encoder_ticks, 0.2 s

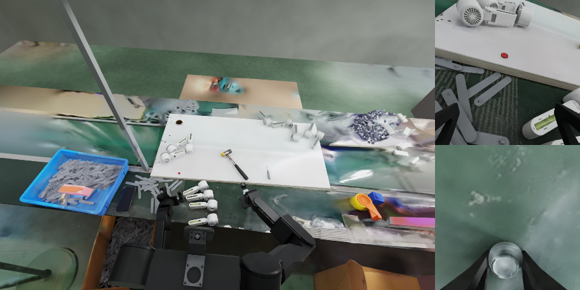R joints -35 38 58 -90 -51 -17 75, 429 -218 -13, 13 5 -99, 42 -91 1, 32. L joints -5 1 6 105 15 2 -34, 438 227 56, 92 -2 -38, 10 -96 28, 99. Camera -66 -61 1167, 62 4 -78, 8 -100 2
1648,2482,2710,1025,1466,1852,2898,32,1996,2060,2118,3241,2223,2071,1666,99

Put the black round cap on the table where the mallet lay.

1647,2481,2711,1025,1466,1850,2898,53,1995,2058,2119,3236,2225,2070,1670,99
